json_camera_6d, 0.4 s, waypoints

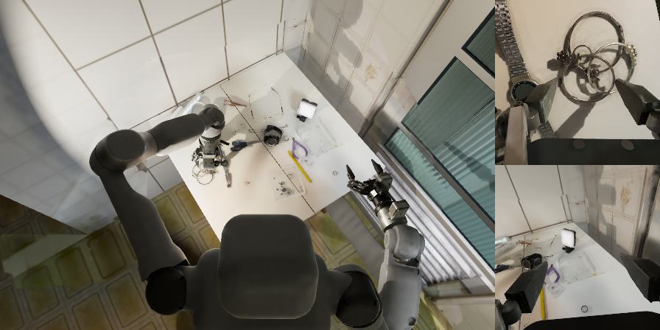R 380 -6 1130, -23 -76 61, 97 -21 11, 88. L -162 5 1347, -13 50 86, -99 -1 -14, 70. Camera 1252, -1 -40 -92
{"right": {"position": [0.380, -0.006, 1.130], "rotation": [-0.045, -0.613, -0.788, 0.972, -0.208, 0.107], "gripper": 0.088}, "left": {"position": [-0.162, 0.005, 1.347], "rotation": [0.063, 0.868, -0.492, -0.990, -0.009, -0.142], "gripper": 0.070}}

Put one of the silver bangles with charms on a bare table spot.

{"right": {"position": [0.380, -0.006, 1.130], "rotation": [-0.045, -0.613, -0.788, 0.972, -0.208, 0.107], "gripper": 0.088}, "left": {"position": [-0.163, 0.005, 1.347], "rotation": [0.062, 0.868, -0.493, -0.989, -0.012, -0.146], "gripper": 0.021}}
